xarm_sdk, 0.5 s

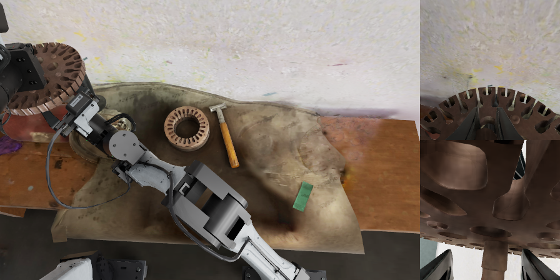R 336 295 345, 38 67 63, 85 -53 5, 55. L 363 299 420, 88 16 -44, 19 -98 1, 15. Camera 40 -41 822, 39 2 -92, 5 -100 0
right.set_servo_cartesian([335.7, 295.2, 344.6, 4.5, -50.5, -125.3])
right.set_gripper_position(473)
left.set_servo_cartesian([363.5, 299.0, 419.7, 178.9, -64.0, 11.8])
left.set_gripper_position(126)

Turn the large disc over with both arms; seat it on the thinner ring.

right.set_servo_cartesian([335.3, 274.7, 295.0, -1.6, -59.5, -120.5])
right.set_gripper_position(476)
left.set_servo_cartesian([352.6, 298.0, 446.7, 178.8, -68.8, 12.0])
left.set_gripper_position(0)
